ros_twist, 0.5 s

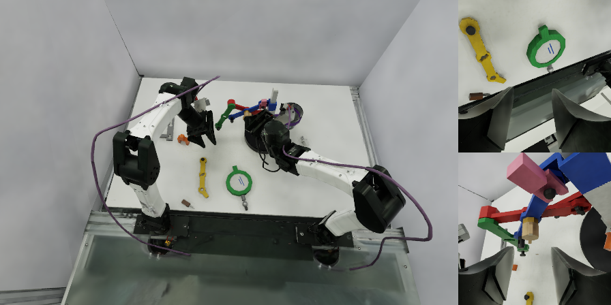R 364 -17 207, 93 28 -25, 4 -74 -67, 46. L 287 146 168, -1 -46 -89, 6 -88 46, 45. Camera -159 42 930, 47 3 -88, 6 -100 0

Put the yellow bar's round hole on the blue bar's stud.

right_twist: {linear: {x: -0.001, y: 0.003, z: 0.004}, angular: {x: 0.01, y: -0.01, z: 0.00}}
right_gripper: {position: 0.047}
left_twist: {linear: {x: -0.085, y: 0.024, z: -0.082}, angular: {x: 0.36, y: 0.03, z: -0.02}}
left_gripper: {position: 0.044}
